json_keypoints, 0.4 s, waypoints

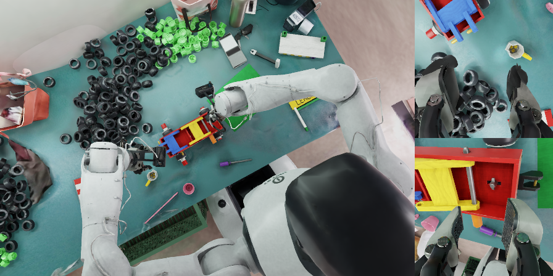R 403 51 138, 2 30 -95, -4 -95 -30, 43. L 370 341 258, -17 -30 -94, -87 50 0, 49. Camera 296 130 1265, 4 -2 -100, -48 -88 0
{"right": {"points": [400.3, 14.8, 253.0, 404.1, 80.7, 147.9, 401.7, 20.7, 129.0]}, "left": {"points": [390.4, 376.0, 370.9, 340.1, 357.9, 258.1, 399.9, 323.3, 258.1]}}

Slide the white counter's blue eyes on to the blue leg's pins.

{"right": {"points": [403.8, -129.9, 245.4, 423.9, -82.6, 132.6, 411.8, -142.6, 122.4]}, "left": {"points": [390.5, 375.8, 370.9, 339.7, 357.9, 258.1, 400.2, 323.0, 258.0]}}
